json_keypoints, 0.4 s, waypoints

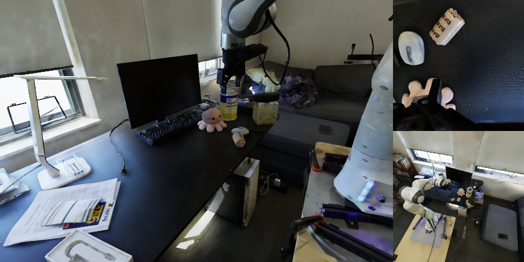R 474 -133 288, 6 -12 -99, 24 96 -10, 88. Camera 154 625 504, 50 -75 -44, -85 -53 -5
{"arm": {"points": [466.4, -119.6, 406.7, 460.4, -185.6, 293.1, 486.8, -81.4, 282.5]}}

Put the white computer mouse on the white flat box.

{"arm": {"points": [487.9, -268.5, 301.8, 479.5, -325.2, 183.3, 501.8, -219.5, 180.4]}}
